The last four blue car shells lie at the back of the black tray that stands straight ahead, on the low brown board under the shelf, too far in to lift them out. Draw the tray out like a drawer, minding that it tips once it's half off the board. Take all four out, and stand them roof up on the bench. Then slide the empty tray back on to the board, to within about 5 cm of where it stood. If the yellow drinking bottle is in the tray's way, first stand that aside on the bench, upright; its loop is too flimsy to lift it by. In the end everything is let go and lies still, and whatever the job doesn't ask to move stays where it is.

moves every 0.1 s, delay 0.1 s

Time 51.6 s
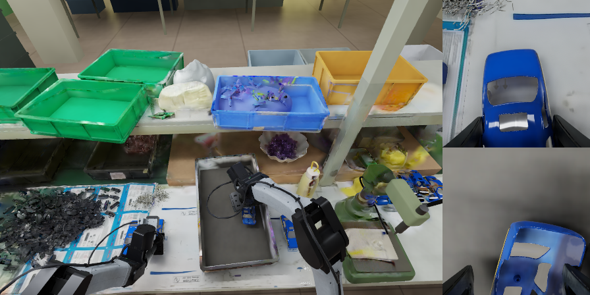C545 R517705376500594534596491526066 L431715349497569573600501503051

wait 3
R499497499
R499493498
R500482496
R500472494500501500500
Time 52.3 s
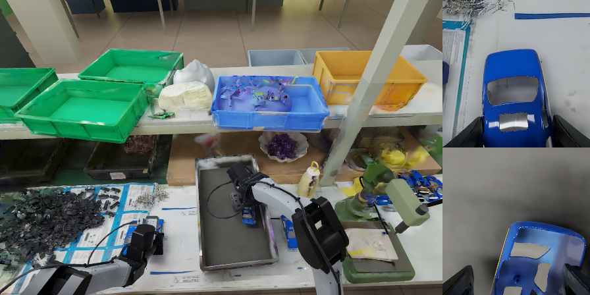C545 R518705375500594533596491526066 L430715349497569573600501504051

R499467497502506501500
R497462504507511503500
R497461506509513503500
R497462505509513503500
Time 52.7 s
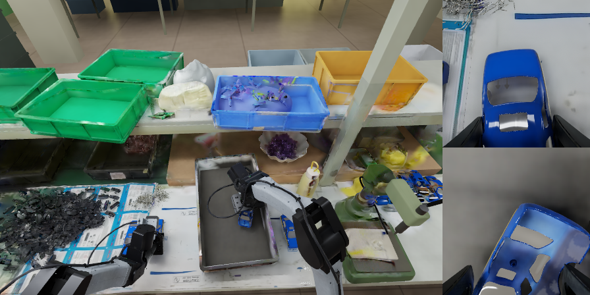C545 R519705370503597525597492521066 L430715349497569573600501504051

R497461507510511502500
R497462510511509502500
R498464511511506501500
R498465511511504501500
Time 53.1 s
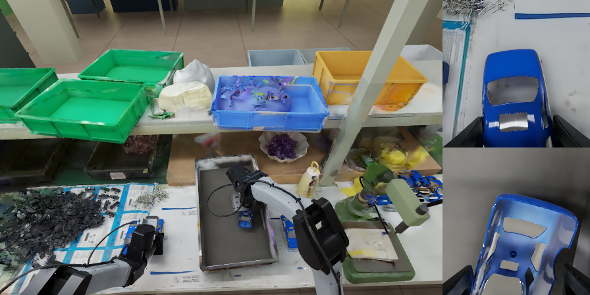C545 R519704369504597525599492513066 L430715349497569573600501504051

R497465510510503501500
R497466510510502501500
R497471509509502501500
R500483506505501500500
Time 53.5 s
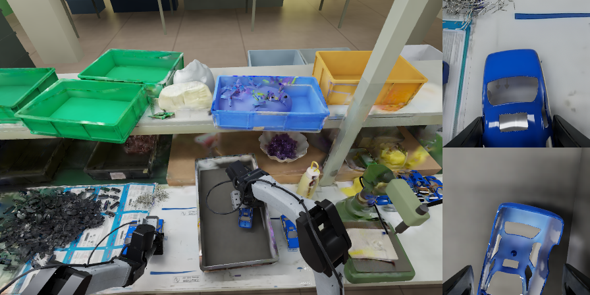C545 R519698371504595530599493511066 L430715349497569573600501504051

R501495502
R501502499
R500503500
R500503500
